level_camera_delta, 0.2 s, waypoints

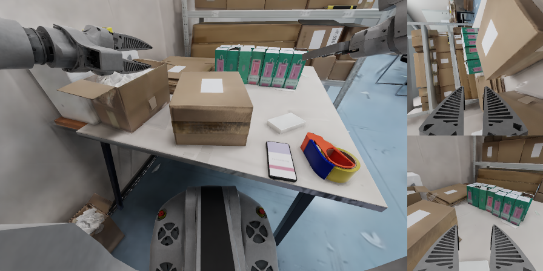R 347 133 551, -33 43 84, 93 -1 37, 72. L -174 123 533, 49 27 83, -23 96 -17, 43. Base. Camera 1162, -1 63 78, 100 2 0

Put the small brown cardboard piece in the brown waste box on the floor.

R500500500500500500499 L500500500500500500501 B509495499
